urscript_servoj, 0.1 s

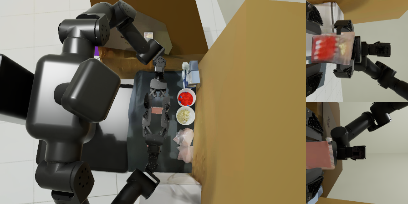R joints -23 -47 71 -96 -36 -31 34, 266 48 324, 1 100 -1, 100 -1 -1, 49. L joints -12 48 -58 -80 40 -42 -55, 265 45 281, -1 -100 0, -100 1 -1, 52. Camera 263 -139 1436, -2 20 -98, 100 7 0
servoj([-0.3928, -0.8266, 1.2458, -1.6716, -0.6290, -0.5323, 0.5920]) # right
rq_move(102) # right
servoj([-0.2059, 0.8330, -1.0165, -1.4004, 0.7061, -0.7251, -0.9570]) # left
rq_move(95) # left

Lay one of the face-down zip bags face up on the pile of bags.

servoj([-0.3988, -0.8268, 1.2469, -1.6721, -0.6328, -0.5290, 0.6033]) # right
rq_move(29) # right
rq_move(110) # left
